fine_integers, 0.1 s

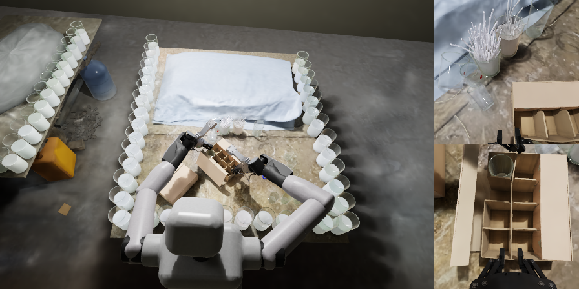R 488 -144 89, 33 34 -88, 72 -69 0, 21. L 645 5 87, 41 -40 -82, -70 -72 0, 21. Camera -105 -32 1320, 52 -1 -85, 3 -100 2
48789,-14389,8882,-26440,-11260,-6696,2074,64546,541,8681,25898,-10537,8186,2071

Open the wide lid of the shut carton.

48803,-14496,9373,-26439,-11240,-6739,2118,64879,956,8749,25911,-10537,8173,2140
